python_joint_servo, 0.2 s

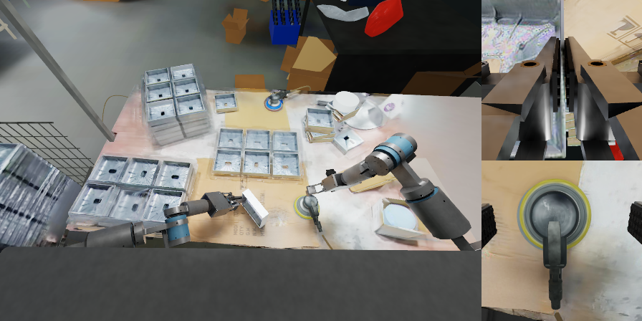R joints 131 -56 -128 -98 44 96 26, 418 -302 154, 26 4 -96, 18 -98 0, 91. L joints -95 -77 161 -87 10 36 153, 422 -2 68, 42 -56 -71, 80 60 1, 3. Torso joints 148. Base. Camera 56 0 905, 56 1 -83, 1 -100 0
right.servo_j([2.285, -0.983, -2.235, -1.704, 0.769, 1.681, 0.457])
right.gripper.move(0.091)
left.servo_j([-1.666, -1.352, 2.809, -1.524, 0.175, 0.620, 2.670])
left.gripper.move(0.003)
torso.move(0.148)
base.move(0.000, 0.000, 0.000)

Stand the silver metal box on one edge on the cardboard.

right.gripper.move(0.093)
left.servo_j([-1.652, -1.361, 2.795, -1.520, 0.170, 0.619, 2.684])
left.gripper.move(0.000)
